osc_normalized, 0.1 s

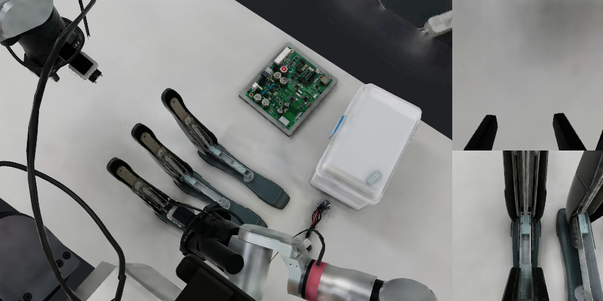R 193 110 63, 0 58 -81, 100 2 1, 10. L 298 514 210, 0 0 -100, -100 -1 0, 59. Camera 142 -11 1090, 22 16 -96, 58 -81 0

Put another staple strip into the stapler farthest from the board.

[0.016, -0.002, 0.009, 0.005, -0.006, -0.005, 1.00, 0.000, 0.000, 0.000, 0.000, 0.000, 0.000, -0.40]
